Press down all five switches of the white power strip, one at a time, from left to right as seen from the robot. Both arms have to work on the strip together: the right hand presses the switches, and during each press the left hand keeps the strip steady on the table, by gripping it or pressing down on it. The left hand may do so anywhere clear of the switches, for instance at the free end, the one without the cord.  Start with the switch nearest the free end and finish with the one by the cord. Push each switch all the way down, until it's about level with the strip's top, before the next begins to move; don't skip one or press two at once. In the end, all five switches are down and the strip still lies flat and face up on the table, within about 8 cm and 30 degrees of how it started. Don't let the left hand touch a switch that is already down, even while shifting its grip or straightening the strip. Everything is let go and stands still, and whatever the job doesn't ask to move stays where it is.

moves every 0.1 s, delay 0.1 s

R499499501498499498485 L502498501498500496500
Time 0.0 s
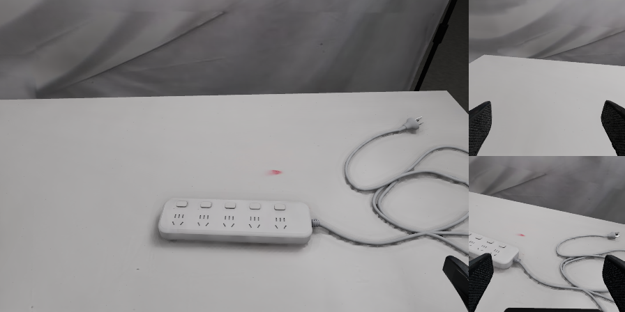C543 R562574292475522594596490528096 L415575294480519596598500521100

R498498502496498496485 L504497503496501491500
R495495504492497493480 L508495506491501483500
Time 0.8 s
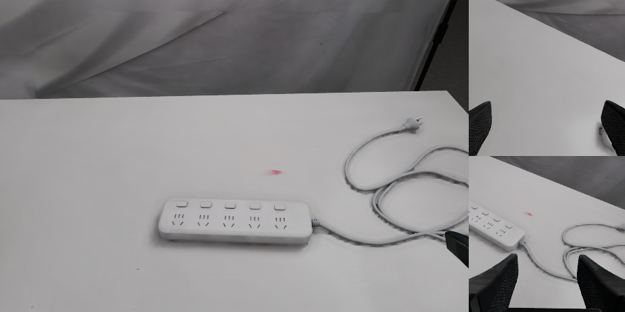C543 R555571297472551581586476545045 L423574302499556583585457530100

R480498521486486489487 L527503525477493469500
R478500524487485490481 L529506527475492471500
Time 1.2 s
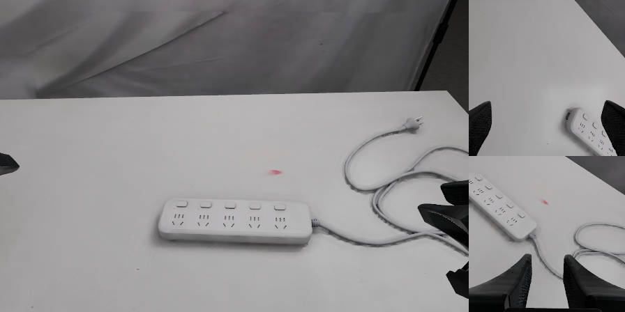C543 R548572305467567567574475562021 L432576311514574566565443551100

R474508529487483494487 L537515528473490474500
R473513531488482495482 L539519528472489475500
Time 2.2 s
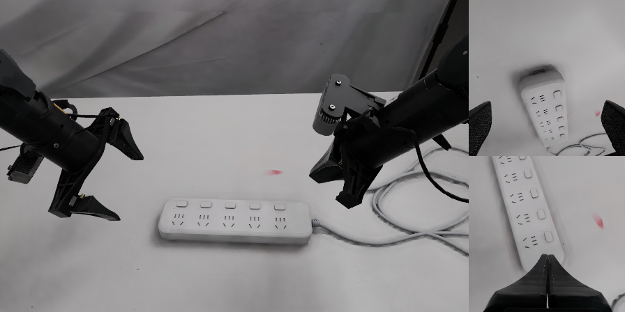C543 R525594331449583523533494594000 L462600331547588508514483598100

R482523516496488505500 L530526503479492492500
R490512509498493504500 L519514501487495495500
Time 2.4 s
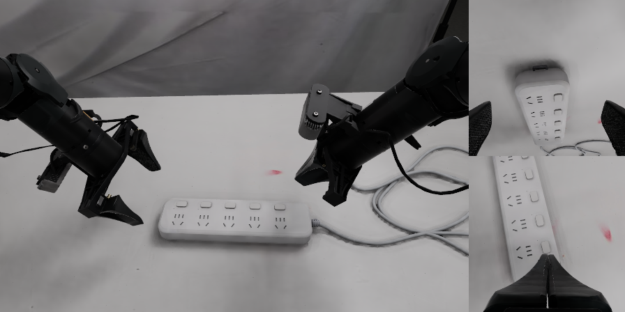C543 R522599334447583517527497596000 L467606332550586500508495600100

R495504504499496503500 L511505500493497497500
R498499502 L507499499497499498500
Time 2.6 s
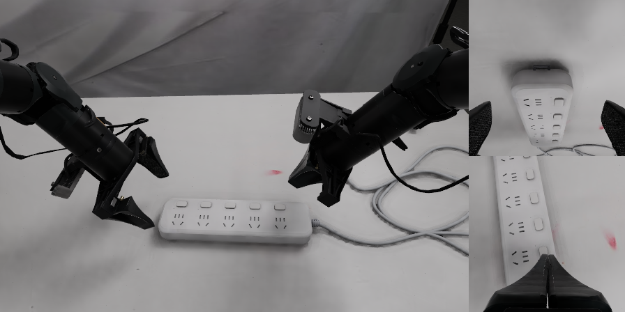C543 R521601334445582515524498597000 L469607333551586498506499600100

R498497501 L505498499
R498497501 L505498498
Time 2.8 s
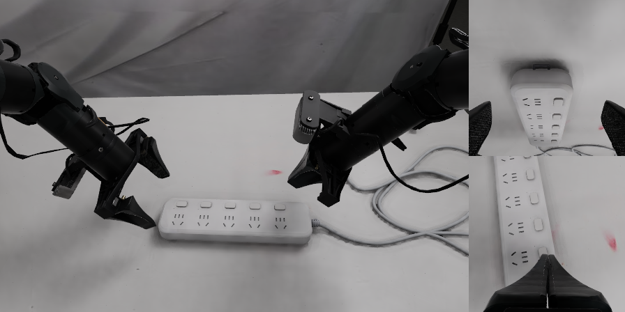C543 R521601335445582515524498597000 L469607333551586498506499600100

R498498500 L505498498
R499498500 L505498499
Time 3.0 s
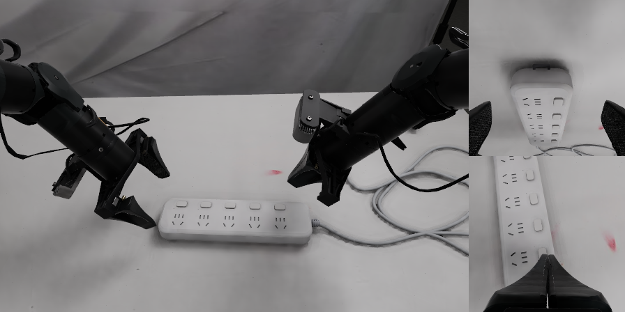C543 R521601335445582515524498597000 L469607333552586498506499600100

R499498500 L504498499
R499498500 L504498499
R499498500 L504498499
R499498500 L504498499
R499498500 L504498499
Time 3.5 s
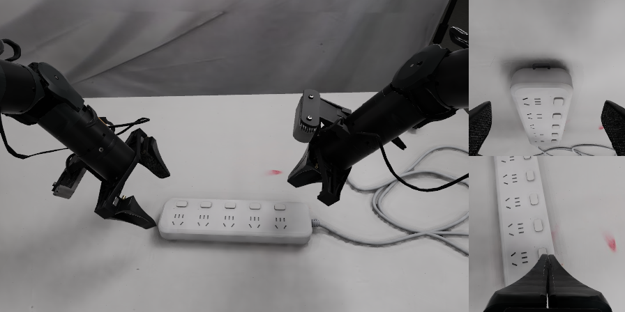C543 R521600335444582515524499597000 L469607333552585497506499600100

L504499499
L503500499
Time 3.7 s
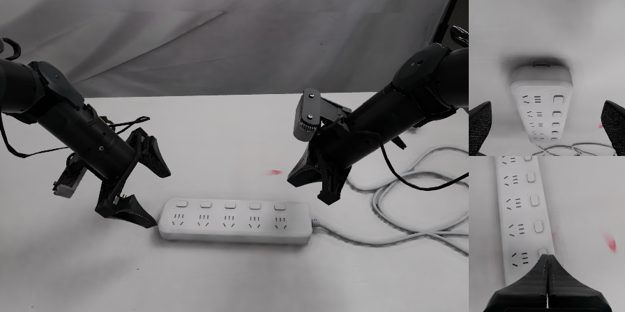C543 R521600335444582514524499597000 L470607333552585497506500600100

hold
hold
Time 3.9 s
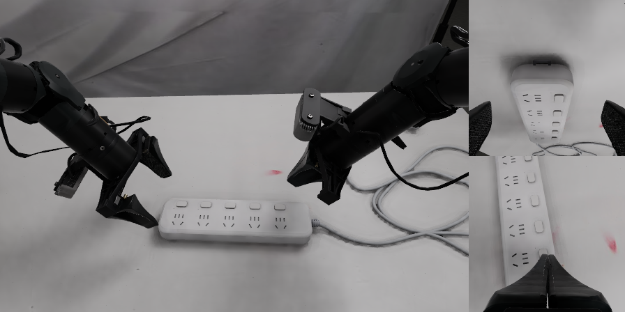C543 R521600335444582514524499597000 L470607333553585497506500600100

hold
R488502501 L506505496
R476505501 L510510493499498500500
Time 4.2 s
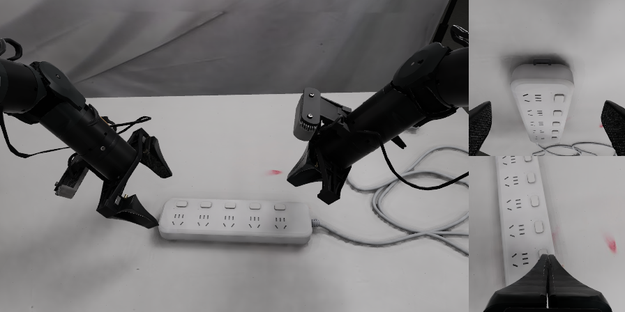C543 R520600335444581514523499597000 L471607332553585496506501600100

R467506502 L510520493
R463506502 L506530494
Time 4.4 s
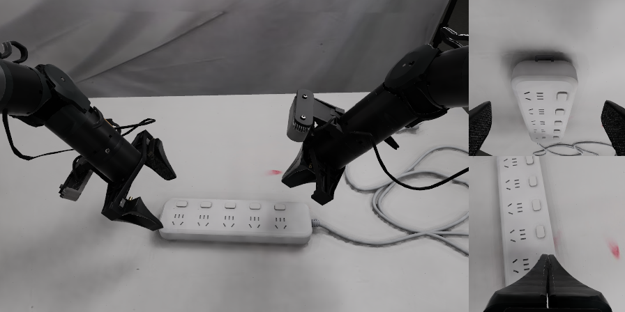C543 R516601334443582512522500598000 L473609331553585496505501600100

R466505504 L502531497
R470504504 L499526499
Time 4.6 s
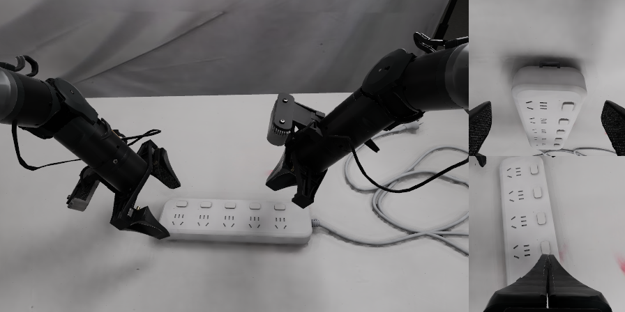C543 R510602334444582512522500598000 L474614330553585496504503600100

R475504504 L498520501
R484503503 L498513501
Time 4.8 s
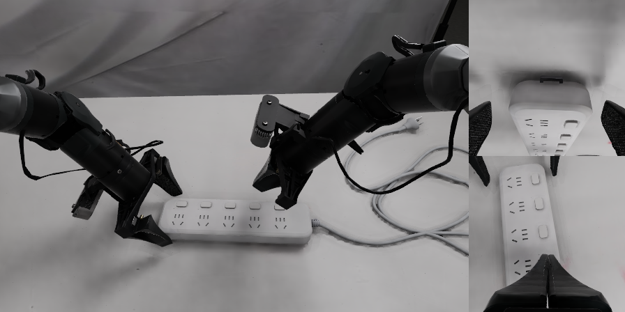C543 R506603334443582512522501598000 L474617330553585496504502600100

R487502502 L498507500502500501460
R488502503 L498504499501500501460
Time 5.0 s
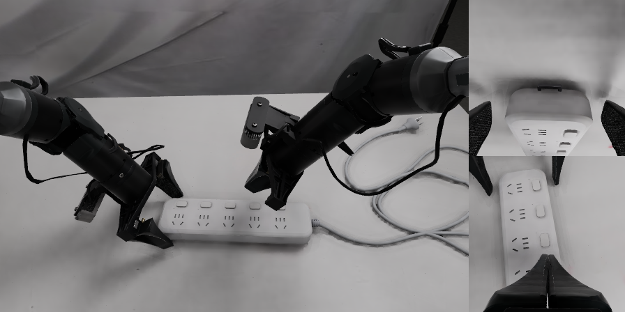C543 R504604334443582512523501597000 L474618331553585496503502600086

R488502503 L498503499501500501460
R489502502 L498502499501501500460
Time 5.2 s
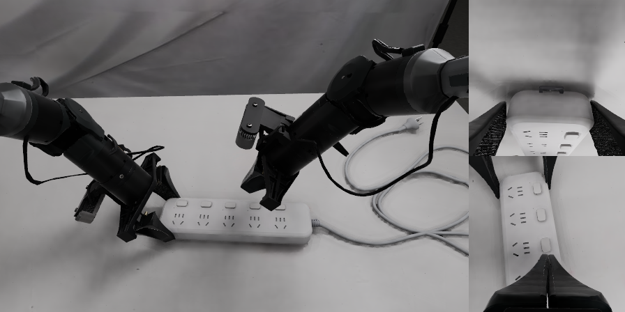C543 R502604335443581512523501597000 L474619331553585497503502600073

R489501502 L498502499501501500460
R489501502 L498502499501501501460
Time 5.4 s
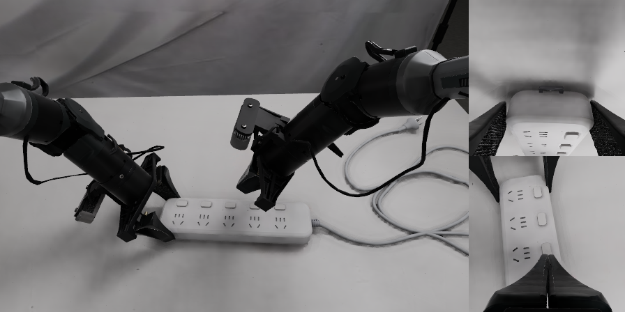C543 R500604335443581512523501597000 L474619331553585497503502600073

R490502502 L498502499
R493502502 L498503499
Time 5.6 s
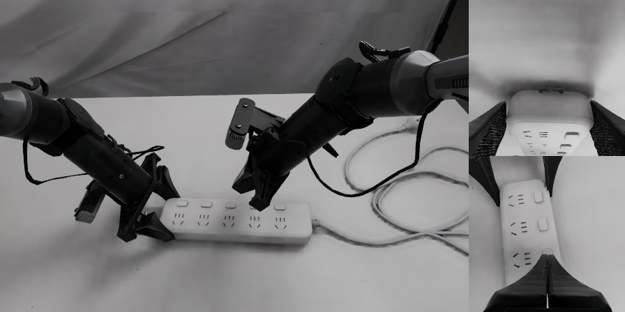C543 R499604335443581512523501597000 L474619331553585497503502600073

R496501502 L498502499
R498500502 L498502499
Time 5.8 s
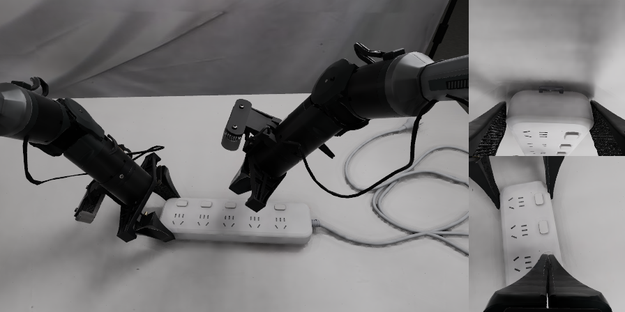C543 R498605335443581512523501597000 L474619331553585497503502600073

R499500502 L498502499
R499500501 L498502499
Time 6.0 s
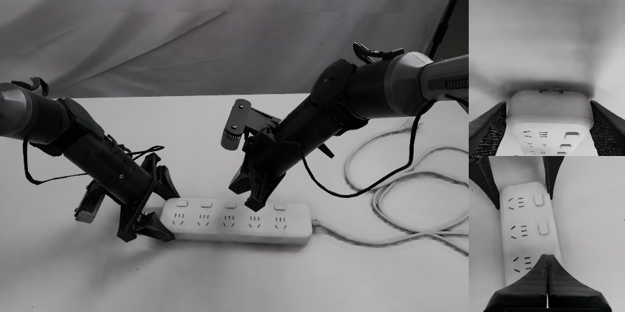C543 R498605335443581513523501597000 L474619331553585497503502600073

R499501501 L498502499
R499500501 L498502499
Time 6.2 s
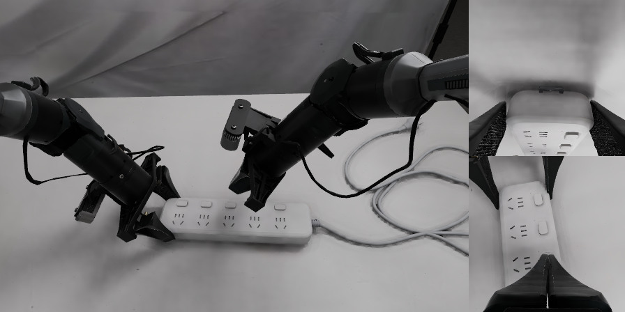C543 R498605335443581513523501597000 L474619331553585497503502600073

L498502499
L498502499
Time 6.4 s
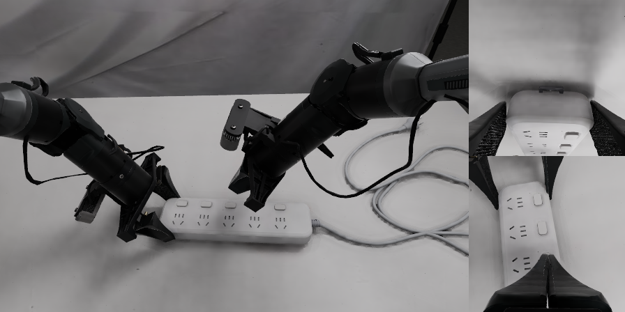C543 R498605335444581513523501597000 L474619331553585497503502600073

L498502499
L499502499
L499502499
